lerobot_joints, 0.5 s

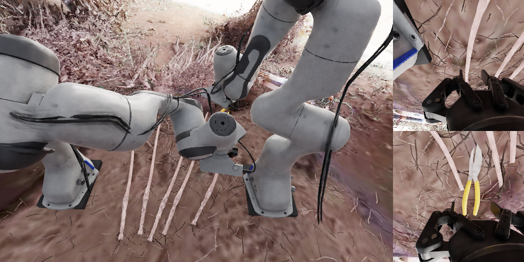R joints -29 8 48 -157 -46 161 99, 362 -234 50, 11 -9 -99, 62 79 0, 83. L joints 37 -44 -126 -121 -26 149 -69, 77 -197 65, 35 -5 -93, 14 99 0, 48. Camera -406 -126 773, 65 3 -76, 3 -100 0
{"right_j1.pos": -29.1, "right_j2.pos": 7.9, "right_j3.pos": 47.9, "right_j4.pos": -156.9, "right_j5.pos": -46.2, "right_j6.pos": 161.0, "right_j7.pos": 99.4, "right_grip.pos": 94, "left_j1.pos": 37.1, "left_j2.pos": -44.1, "left_j3.pos": -126.4, "left_j4.pos": -121.2, "left_j5.pos": -25.8, "left_j6.pos": 149.0, "left_j7.pos": -69.4, "left_grip.pos": 54}

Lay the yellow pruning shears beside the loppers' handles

{"right_j1.pos": -29.1, "right_j2.pos": 7.9, "right_j3.pos": 47.9, "right_j4.pos": -156.9, "right_j5.pos": -46.2, "right_j6.pos": 161.0, "right_j7.pos": 99.4, "right_grip.pos": 94, "left_j1.pos": 38.3, "left_j2.pos": -45.1, "left_j3.pos": -127.4, "left_j4.pos": -119.3, "left_j5.pos": -26.6, "left_j6.pos": 148.1, "left_j7.pos": -70.1, "left_grip.pos": 54}
